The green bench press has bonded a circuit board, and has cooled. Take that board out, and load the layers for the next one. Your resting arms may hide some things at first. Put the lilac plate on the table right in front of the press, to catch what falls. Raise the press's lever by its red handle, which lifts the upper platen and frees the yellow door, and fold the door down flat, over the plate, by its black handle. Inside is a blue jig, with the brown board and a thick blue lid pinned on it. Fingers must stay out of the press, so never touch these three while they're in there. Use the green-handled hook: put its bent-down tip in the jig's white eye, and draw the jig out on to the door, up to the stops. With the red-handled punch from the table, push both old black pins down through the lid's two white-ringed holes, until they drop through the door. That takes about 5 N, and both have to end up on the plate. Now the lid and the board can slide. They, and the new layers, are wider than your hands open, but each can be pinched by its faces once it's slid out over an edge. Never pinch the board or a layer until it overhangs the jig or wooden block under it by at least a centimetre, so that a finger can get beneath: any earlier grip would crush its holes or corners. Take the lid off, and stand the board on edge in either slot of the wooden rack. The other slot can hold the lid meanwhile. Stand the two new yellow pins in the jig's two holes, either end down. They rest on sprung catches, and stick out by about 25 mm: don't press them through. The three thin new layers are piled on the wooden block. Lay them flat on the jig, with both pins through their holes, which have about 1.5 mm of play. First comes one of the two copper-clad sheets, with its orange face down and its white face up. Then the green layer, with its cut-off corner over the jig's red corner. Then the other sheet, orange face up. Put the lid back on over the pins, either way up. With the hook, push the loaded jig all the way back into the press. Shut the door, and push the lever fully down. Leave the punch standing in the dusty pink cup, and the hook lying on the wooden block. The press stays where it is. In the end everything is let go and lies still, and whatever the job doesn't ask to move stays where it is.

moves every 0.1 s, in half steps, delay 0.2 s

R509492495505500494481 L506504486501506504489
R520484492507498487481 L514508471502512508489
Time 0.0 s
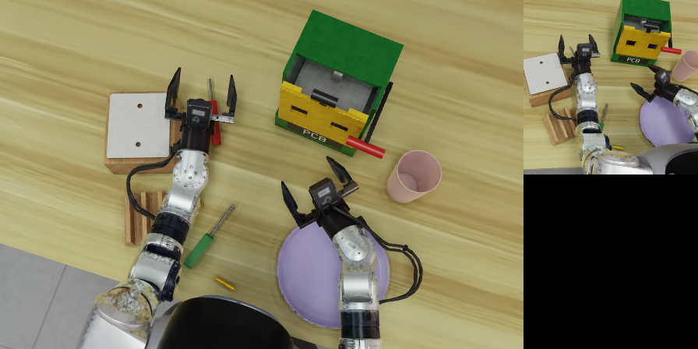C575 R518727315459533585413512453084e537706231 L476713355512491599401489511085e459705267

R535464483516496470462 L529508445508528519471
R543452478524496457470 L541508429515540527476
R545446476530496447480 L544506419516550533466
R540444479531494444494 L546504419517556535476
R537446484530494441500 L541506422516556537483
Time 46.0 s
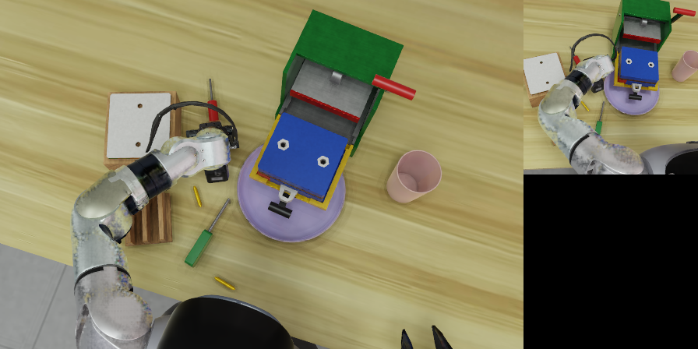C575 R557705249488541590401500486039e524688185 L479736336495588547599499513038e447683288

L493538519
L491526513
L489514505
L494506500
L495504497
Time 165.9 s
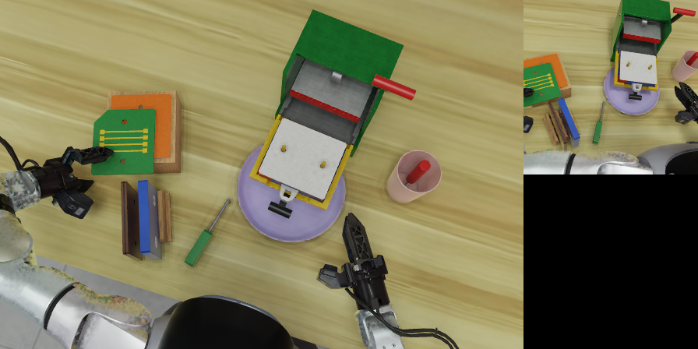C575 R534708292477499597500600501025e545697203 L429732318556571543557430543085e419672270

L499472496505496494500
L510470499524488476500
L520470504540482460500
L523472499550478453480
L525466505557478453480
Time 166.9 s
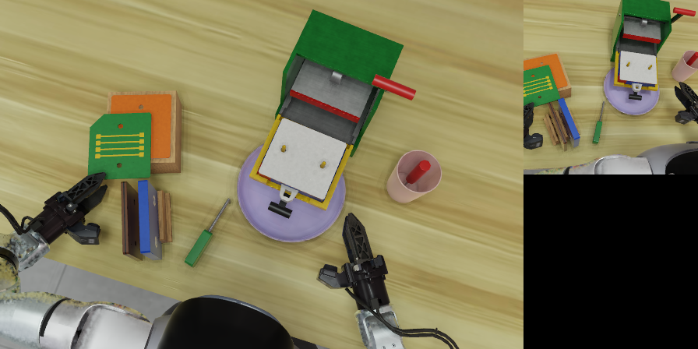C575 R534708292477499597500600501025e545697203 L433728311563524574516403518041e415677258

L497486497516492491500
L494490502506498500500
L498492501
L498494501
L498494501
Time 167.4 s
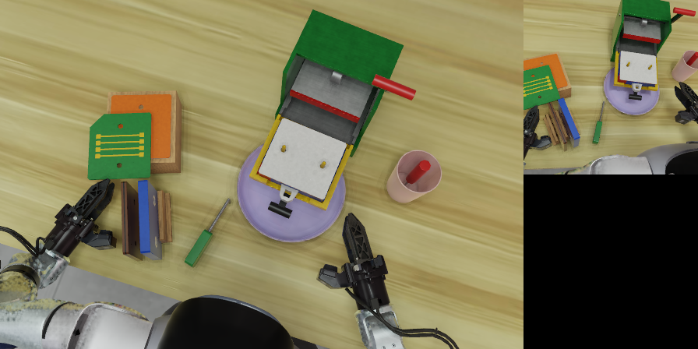C575 R534708292477499597500600501025e545697203 L435726310558501582501400501025e417684255

L498496501
hold
hold
hold
hold
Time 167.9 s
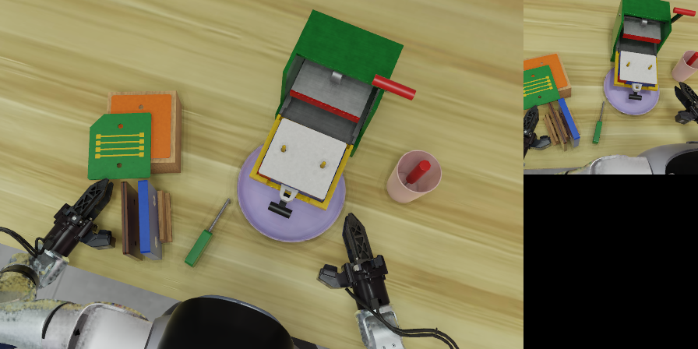C575 R534708292477499597500600501025e545697203 L435725310558500582501400500025e417684255

R492490502500498500500 L502500506
R483480505499494503500 L503500510
R468458512499488503500 L505500517499498498500
R458442519499484503500 L505500522
R458440519501484502500 L505500522497496499500
R456442520503488501500 L502502512
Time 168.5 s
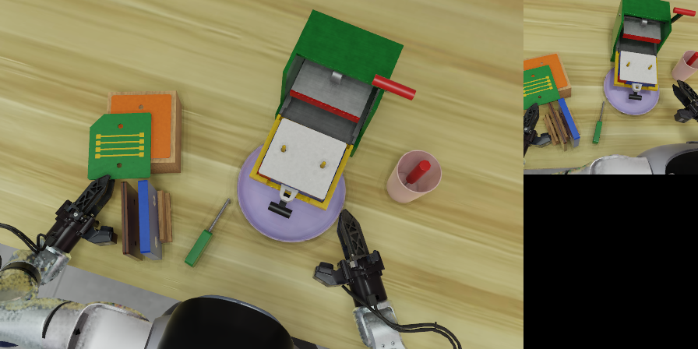C575 R530704293472501596500600499025e546698204 L436725312557499582500400499025e417685256

R452444521502492499500 L501502504
R449440524502492499500
R467462514
R485484507
R496498501 L500500500500500500476
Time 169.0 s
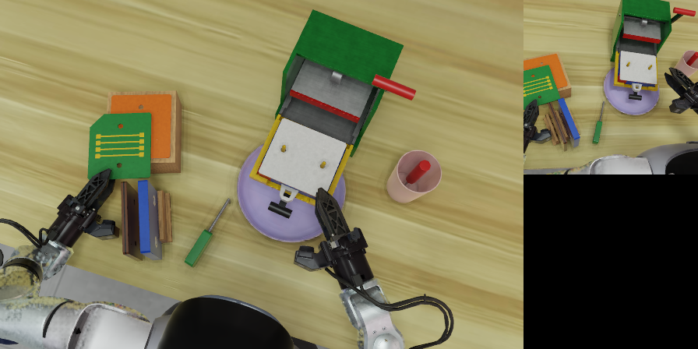C575 R519690298463499593501600501025e547700211 L436725314556500583499400501025e418685256

R499498503 L500500500500500500476
R499496503 L500500500500500500490
R499496503
hold
hold
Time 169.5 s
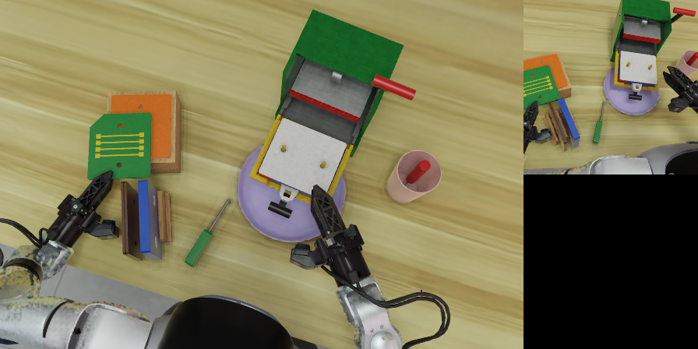C575 R519690298463500593500600500025e546701213 L436725314556500583499400501003e418685256

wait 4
L500496500
L500490500
L500474500
L499462503
L502440508503504495498
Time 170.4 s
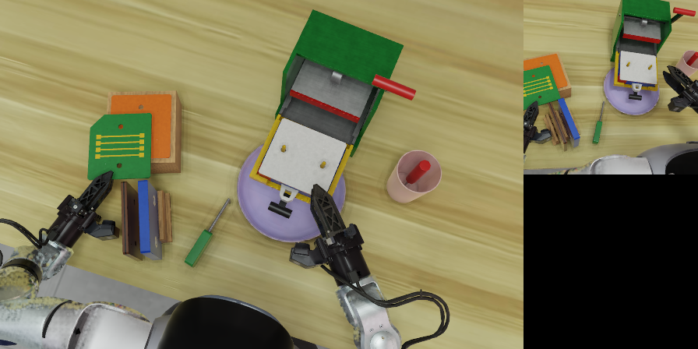C575 R519690299463500593500600500025e546701213 L436724313556501583500400502003e417682256

L507424515506510492498
L507414517505512490498
L507442510504510492498
L523444506502514493498
L537440503500518494498
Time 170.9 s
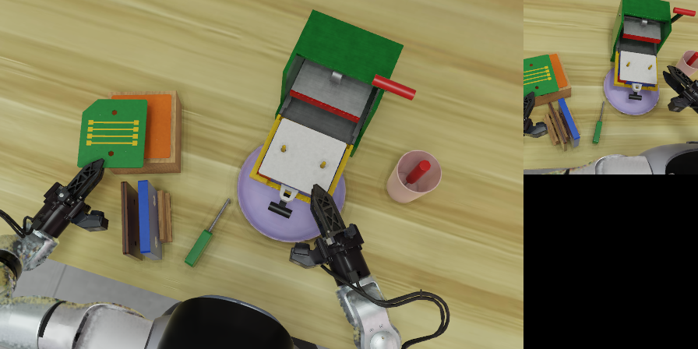C575 R519690299463500593500600500025e546701213 L436711315560499580498400500003e413673257

L547426504500524494498
L537448503500518494498
L546458498498518494498
L559460494499522496498
L573452492499528498498
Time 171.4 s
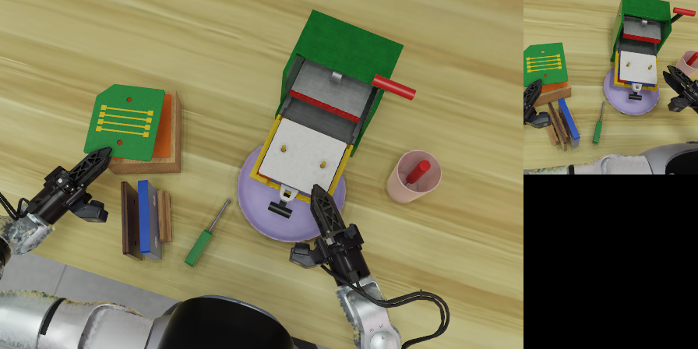C575 R519690299463500593500600500025e546701213 L443699316571497571495400501003e413663259

L555464494499520498498
L558470491499518498498
L567476488499520498498
L581472483500524500498
L561478487500518500498
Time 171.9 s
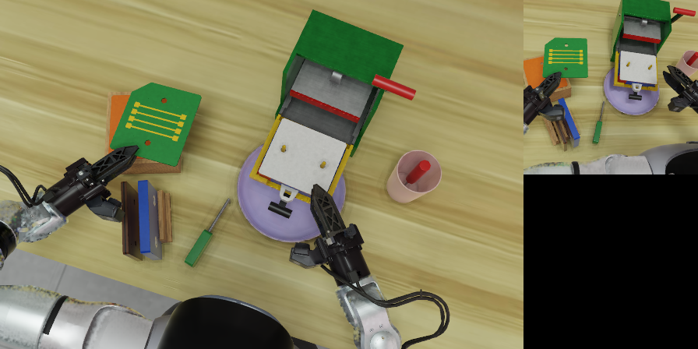C575 R519690299463500593500600500025e546701213 L456693314581499559495400504003e414657261

L562484485501516502498
L568488483503516501498
L581486479503520501498
L559490486502514499498
L559494482504512501498e495532497
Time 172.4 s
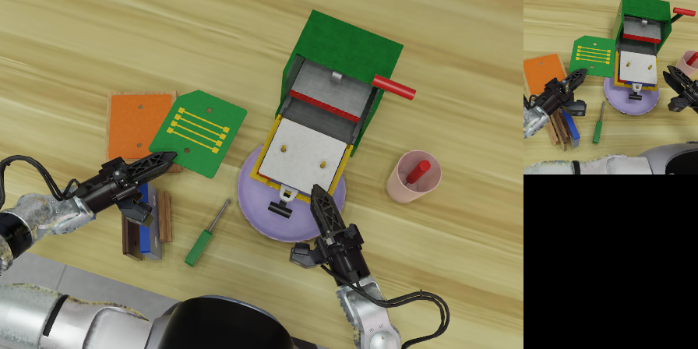C575 R519690299463500593500600500025e546701213 L471690310588500547497400506003e415657262

L567498479505512503498
L574494475509512501498
L553492483509510501498
L543496484507506502498
Re491506499 L540498486507504502498
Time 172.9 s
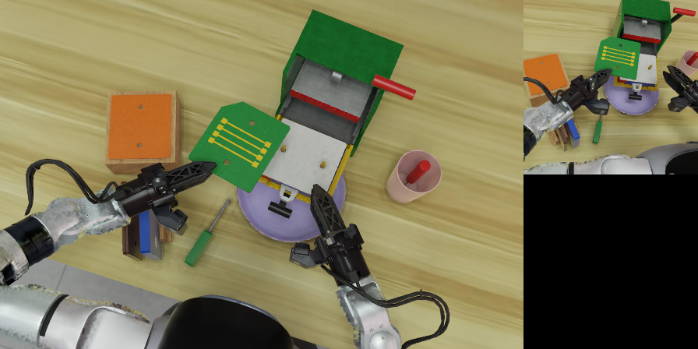C575 R519690299463500593500600500025e546701213 L485690306592500539498400505003e414665263

Re491506499 L540494486506504500498
L534494487506504500498
R502506499 L528494489506504500498
R502504499 L524494488506502500498
L522494489506502500498
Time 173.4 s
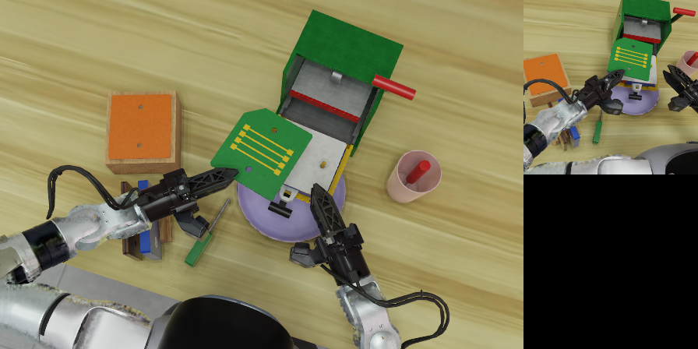C575 R519690299463499593499600501025e545702213 L493691304593501537499400503003e415672263

L522492491506504498498
L520492492506504498498
L520492492506504498498
L515492493
L509490495
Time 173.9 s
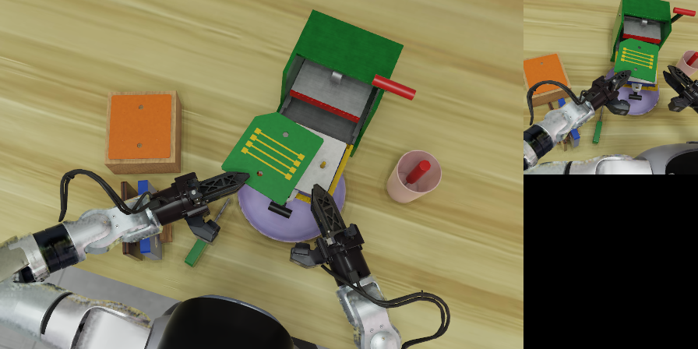C575 R519690299463499593500600500025e545702213 L496691303593501537500400502003e416675264

L505492496
L505490496
L505490496
L505490496
L505492496
L503494497
L502496499
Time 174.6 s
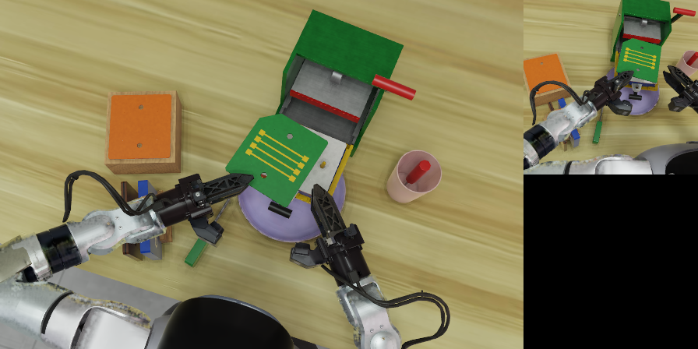C575 R519690299463500593500600500025e545702213 L497691302593500536500400501003e417676264

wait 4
R499500503
R496500508
R494500514
R490500522
R491500524
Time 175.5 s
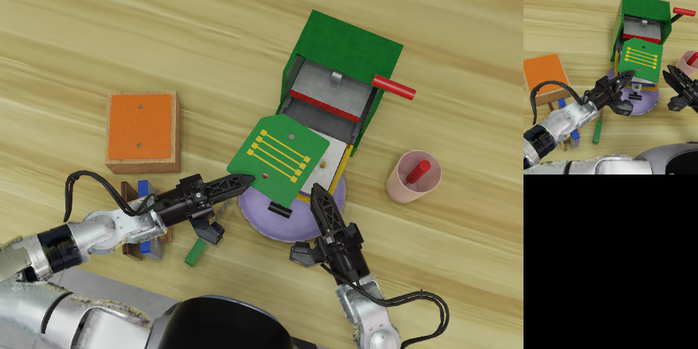C575 R519690299463499593500600500025e545702214 L498690302594499535499400500003e417676264

R490500522
R491502519
R495500512
R495500512
R495498512
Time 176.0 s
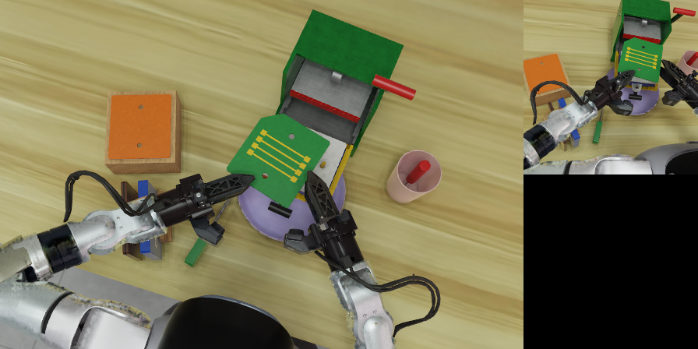C575 R517690304463500593500600500025e544704219 L498690302594499535499400500003e417676264

R493498517
R494500514
R495500510
R497498505
R499496503
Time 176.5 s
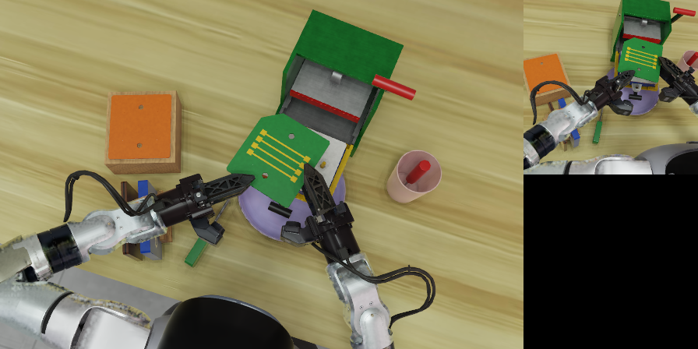C575 R516690306463500593500600500025e543704221 L498690302594499535499400500003e417676264

R499496503
R499496503502500499475
R499496503502500499475
R500498500500500500488
hold
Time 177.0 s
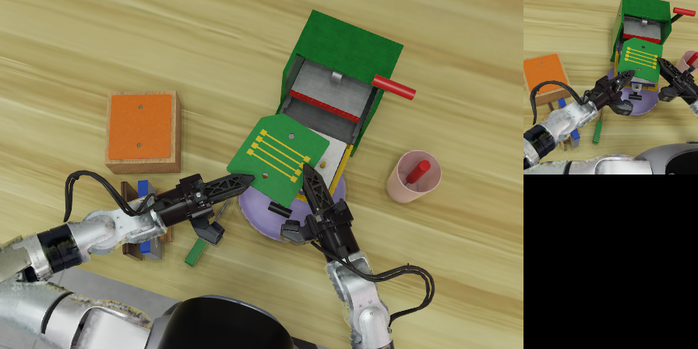C575 R516690307463500593500600500008e543704222 L498690302594499535499400500003e417676264

hold
hold
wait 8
L500500500500500500531
L500500500498500501531
L500500500500500500521
